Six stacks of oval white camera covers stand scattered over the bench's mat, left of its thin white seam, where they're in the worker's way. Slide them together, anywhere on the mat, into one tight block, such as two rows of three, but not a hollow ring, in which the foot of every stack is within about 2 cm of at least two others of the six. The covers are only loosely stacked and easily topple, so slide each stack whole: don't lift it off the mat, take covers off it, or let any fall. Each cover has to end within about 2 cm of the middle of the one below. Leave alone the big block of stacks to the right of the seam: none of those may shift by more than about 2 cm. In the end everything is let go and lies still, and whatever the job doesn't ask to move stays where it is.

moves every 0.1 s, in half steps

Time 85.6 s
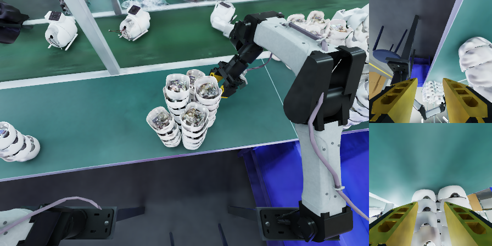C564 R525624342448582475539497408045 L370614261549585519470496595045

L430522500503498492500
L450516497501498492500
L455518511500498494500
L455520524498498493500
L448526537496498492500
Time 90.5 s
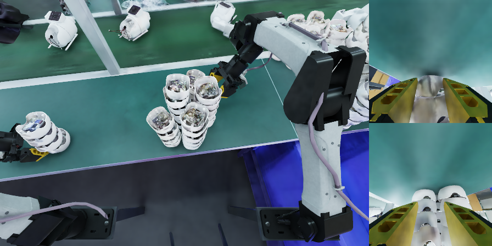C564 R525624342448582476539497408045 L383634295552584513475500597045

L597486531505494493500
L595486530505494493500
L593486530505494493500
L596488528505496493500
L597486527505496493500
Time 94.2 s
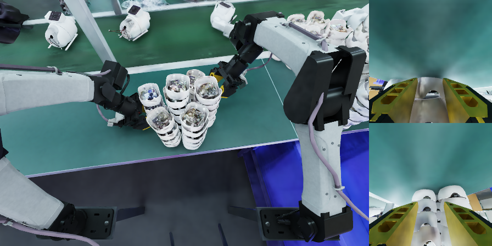C564 R525624342448582476539497408045 L467635321554584505489502599045

L515490501503504492500
L512492502502502494500
L506494500
L502496501
hold
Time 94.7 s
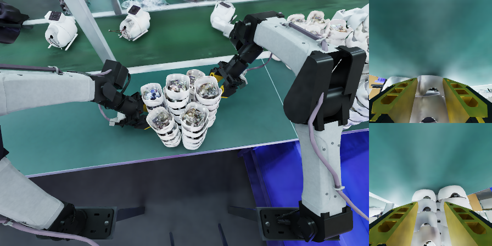C564 R525624342448582476539497408045 L468634321556583505490501599045

hold
hold
L474478501503502499500
L448458502506504496500
L440450519504520501500
L436448541505532508500
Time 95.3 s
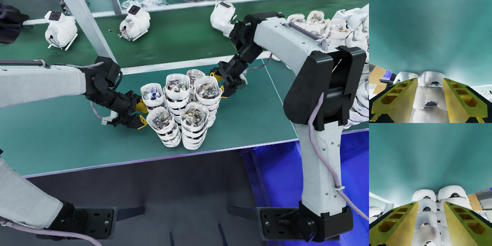C564 R525624342448582476539497408045 L463628320556583498494507600045

L457446561513546511500
L468458559513552511500
L476456549512556513500
L480450544513556511500
L487450542515550512500
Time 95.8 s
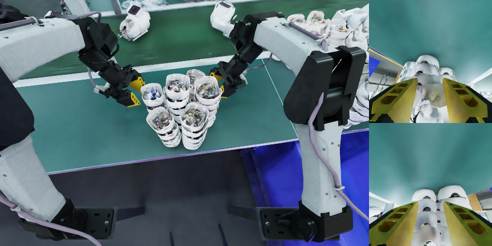C564 R525624342448582476539497408045 L462614330551584483525505597045

L496452541517542512500
L490478528513528511500
L489500513509518512500
L484518498500510511500
L482522496496506511500
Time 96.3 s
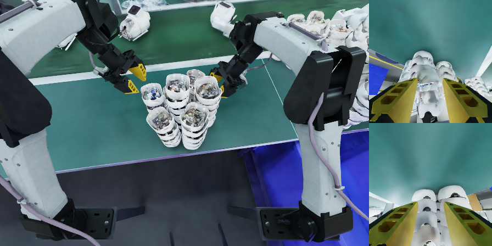C564 R525624342448582476539497408045 L463607336548586483537498593045

L483520494497504509500
L484516496497502509500
L487514495497502508500
L489512496498500506500
L492508497
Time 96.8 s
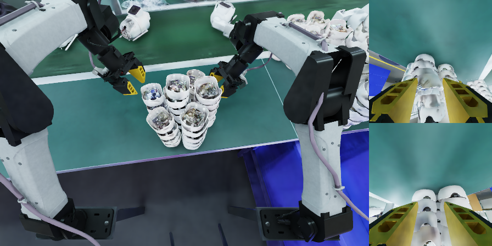C564 R525624342448582476539497408045 L461609335544588482539500592045

L495504496
L497504497
L499504497
hold
hold
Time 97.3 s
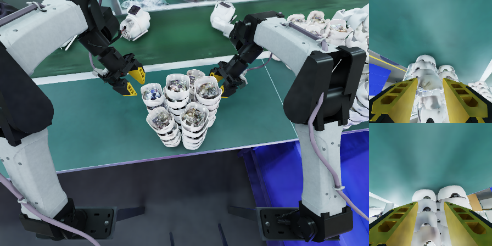C564 R525624342448582476539497408045 L461609335544588481539501592045

hold
hold
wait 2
L507488492503498499500
L514480484506496496500
L519478482506496496500
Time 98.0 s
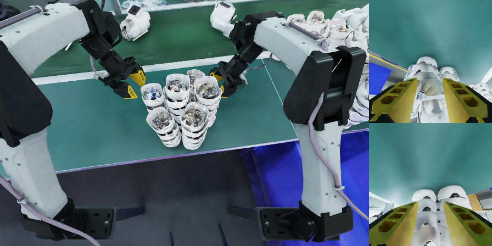C564 R525624342448582476539497408045 L461612333543588480538502592045

L526472482506498496500
L525472490506498496500
L521478489504498495500
L517480487504498495500
L515476488504498495500
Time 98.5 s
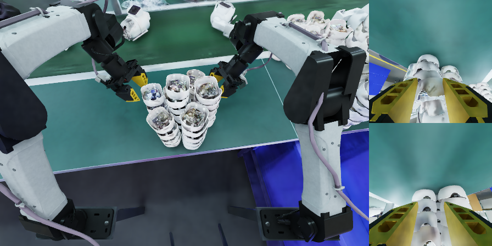C564 R525624342448582476539497408045 L463612331544588481538502593045

L517480489503500497500
L516486491
L514490490501502498500
L513488492
L512484496
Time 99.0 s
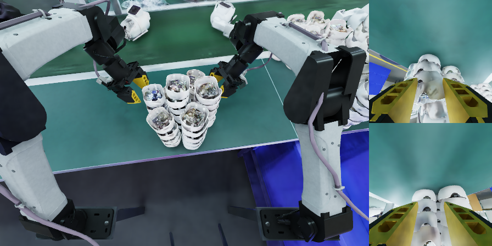C564 R525624342448582476539497408045 L464613330543588480538503592045

L512484496
L511484498
L510484495
L510484497
L510484497
L507486498
L504488499
L502492501
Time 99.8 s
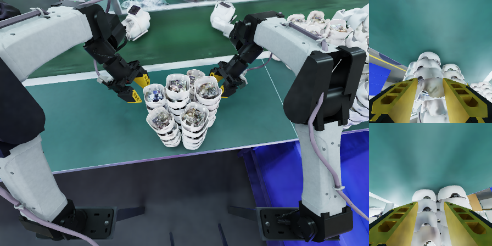C564 R525624342448582476539497408045 L465611329544588481538501592045

hold
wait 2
L481498500
L466498500499500502500
L456496499
L458498500
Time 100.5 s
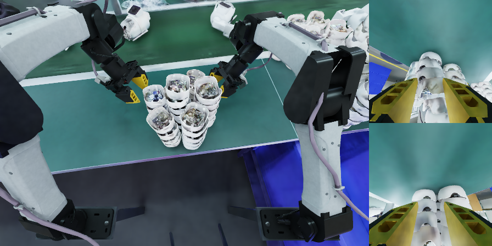C564 R525624342448582476539497408045 L463610329544588480539502592045

L457496501503502503535
L460498500501502503535
L460500500501502504517
L461502501
L467502503
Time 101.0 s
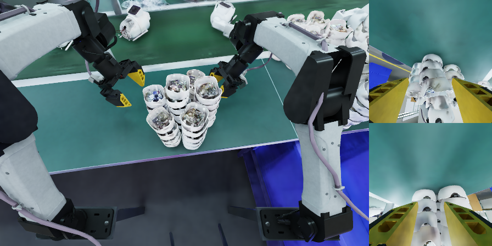C564 R525624342448582476539497408045 L459609329544587480539502592080

L465500502
L463496502501500503500
L463496503
L469496504
L475498504
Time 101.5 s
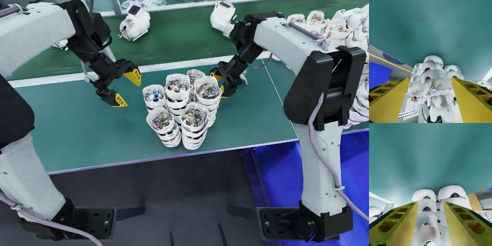C564 R525624342448582476539497408045 L456609329545587480539502592080

L480500503
L480500503
L482500504
L480500503
L483500505
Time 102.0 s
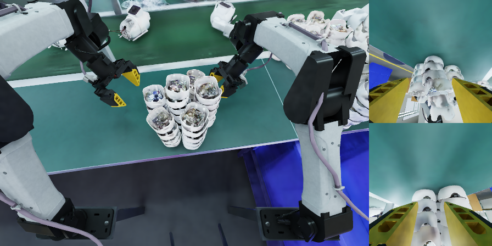C564 R525624342448582476539497408045 L455609329545587480539502592080

L488500504
L493500502
L497498503
hold
hold
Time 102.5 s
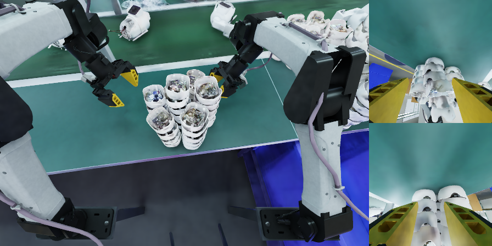C564 R525624342448582476539497408045 L454609328543588479539502592080

L501498504
L501498503
hold
hold
hold
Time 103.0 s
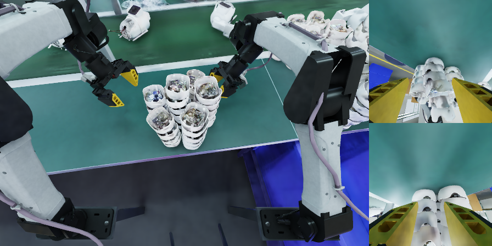C564 R525624342448582476539497408045 L454609329543588480539502592080

hold
hold
hold
hold
hold
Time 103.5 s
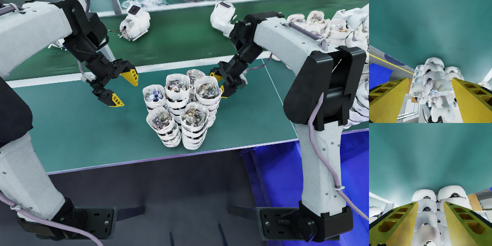C564 R525624342448582476539497408045 L454609329543588480539502592080

done
